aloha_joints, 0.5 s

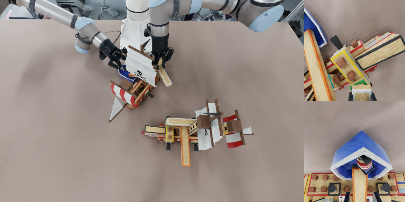R joints 4 -73 86 -3 62 200, 298 -66 71, 53 71 -47, -80 60 0, 43. L joints -18 -126 -111 -75 -87 83, 350 103 132, 25 8 -96, -33 94 0, 31. Camera 803 7 704, -42 7 -91, 6 100 5
[-0.319, -2.202, -1.942, -1.315, -1.516, 1.454, 0.35, 0.071, -1.273, 1.500, -0.049, 1.076, 3.487, 0.49]

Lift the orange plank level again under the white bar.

[-0.319, -2.203, -1.942, -1.315, -1.516, 1.454, 0.00, 0.111, -1.174, 1.379, -0.032, 1.116, 3.495, 0.50]
